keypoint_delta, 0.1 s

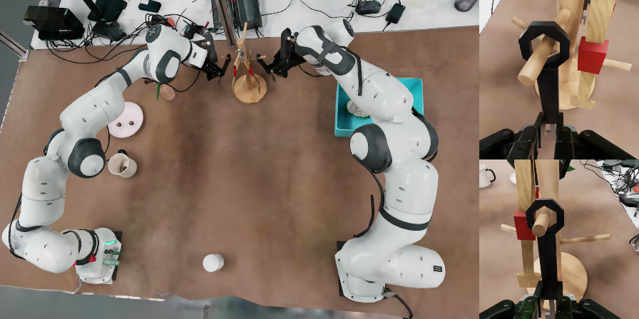R -26 1086 697, -77 64 5, 6 0 100, 18. L -234 1083 698, 46 88 10, 23 -1 -97, 17. Camera 1247, -13 95 28, 99 14 0

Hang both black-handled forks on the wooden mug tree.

R500499499500500514498501487 L500500500497500513503500487
